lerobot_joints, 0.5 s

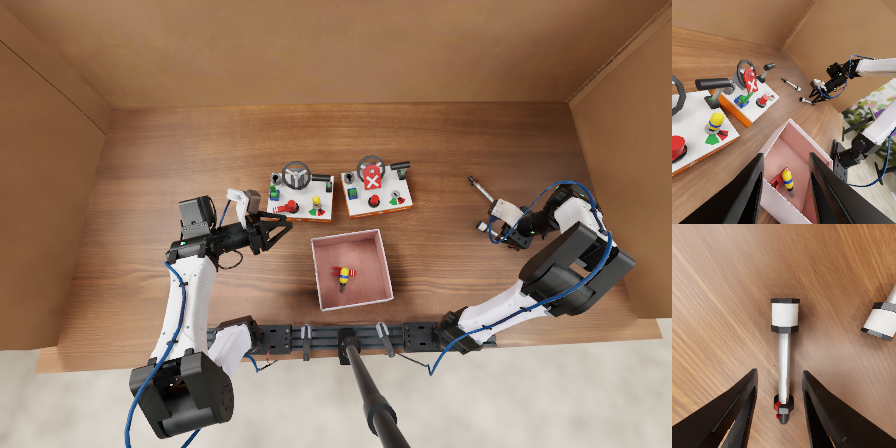R joints -42 112 73 -53 -10 -95, 272 -456 44, 9 15 -99, 80 -60 -1, 38. L joints 13 68 41 -36 71 22, 257 146 222, 36 -89 -28, -64 -46 62, 37. Camera 31 33 899, 31 -1 -95, -2 -100 0
{"right_j1.pos": -41.7, "right_j2.pos": 112.2, "right_j3.pos": 73.4, "right_j4.pos": -52.6, "right_j5.pos": -9.7, "right_j6.pos": -95.2, "right_grip.pos": 40, "left_j1.pos": 12.7, "left_j2.pos": 68.4, "left_j3.pos": 41.4, "left_j4.pos": -35.9, "left_j5.pos": 70.6, "left_j6.pos": 21.9, "left_grip.pos": 39}

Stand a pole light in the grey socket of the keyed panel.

{"right_j1.pos": -41.7, "right_j2.pos": 113.6, "right_j3.pos": 72.5, "right_j4.pos": -49.7, "right_j5.pos": -9.7, "right_j6.pos": -96.0, "right_grip.pos": 40, "left_j1.pos": 6.6, "left_j2.pos": 68.7, "left_j3.pos": 44.5, "left_j4.pos": -33.3, "left_j5.pos": 67.2, "left_j6.pos": 10.7, "left_grip.pos": 42}
